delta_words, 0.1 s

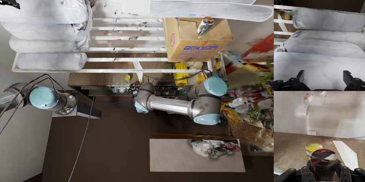R -50 1329 450, -27 32 91, 96 1 29, 53. L -579 443 526, -3 87 49, -100 1 -8, 88. Camera 1434, 0 96 28, 100 0 0

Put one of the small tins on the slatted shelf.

R left 36 up 75 near 50 tipnear 4 ccw 6 tipright 2 close 41
